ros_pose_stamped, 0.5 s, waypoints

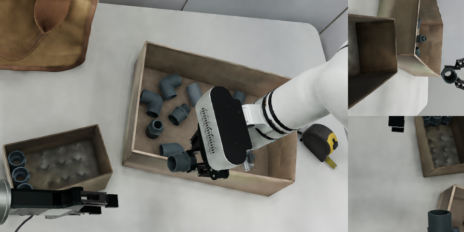R 332 -88 152, 1 23 -97, 99 11 3, 19. L 269 68 163, -1 -93 -37, 0 -37 93, 39. Camera 127 190 855, 35 -32 -88, -13 -95 29
right_pose: {position: {x: 0.3317, y: -0.0883, z: 0.1525}, orientation: {x: -0.660, y: -0.742, z: -0.089, w: 0.074}}
right_gripper: {position: 0.0191}
left_pose: {position: {x: 0.2691, y: 0.0677, z: 0.1629}, orientation: {x: 0.828, y: -0.004, z: -0.003, w: 0.560}}
left_gripper: {position: 0.0394}

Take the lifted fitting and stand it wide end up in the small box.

right_pose: {position: {x: 0.2690, y: -0.0077, z: 0.1386}, orientation: {x: -0.698, y: -0.691, z: -0.135, w: 0.131}}
right_gripper: {position: 0.0000}
left_pose: {position: {x: 0.2692, y: 0.0675, z: 0.1630}, orientation: {x: 0.828, y: -0.004, z: -0.004, w: 0.561}}
left_gripper: {position: 0.0391}
